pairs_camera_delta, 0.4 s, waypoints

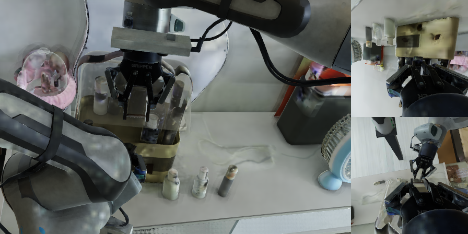R -80 -5 717, -14 93 33, -98 -9 -16, 41. L -108 73 778, 19 -35 92, -96 -24 11, 29. Camera 751, 19 -73 -66

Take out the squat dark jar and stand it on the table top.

R: position x=-1 y=-3 z=+2 rotation rx=+0.5 ry=-0.7 rz=+0.5 grip=-41 | L: position x=-23 y=+62 z=+2 rotation rx=+3.7 ry=-11.7 rz=-9.9 grip=-29
